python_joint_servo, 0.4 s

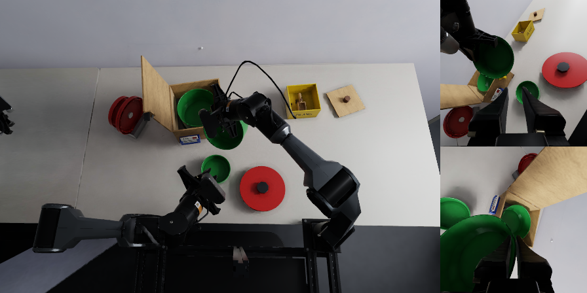R joints 42 109 -103 12 53 -82, 355 68 263, 32 51 -80, 78 34 52, 7. L joints -90 66 -43 57 59 -55, 157 72 258, 72 -34 -60, -66 -57 -48, 22. Camera -1 1 1031, 30 5 -95, 1 -100 -5
right.servo_j([0.726, 1.910, -1.797, 0.217, 0.930, -1.426])
right.gripper.move(0.007)
left.servo_j([-1.572, 1.148, -0.742, 1.003, 1.033, -0.955])
left.gripper.move(0.022)

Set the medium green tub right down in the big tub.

right.servo_j([0.775, 1.911, -1.770, 0.461, 0.884, -1.520])
right.gripper.move(0.000)
left.servo_j([-1.569, 1.148, -0.746, 1.002, 1.033, -0.954])
left.gripper.move(0.023)
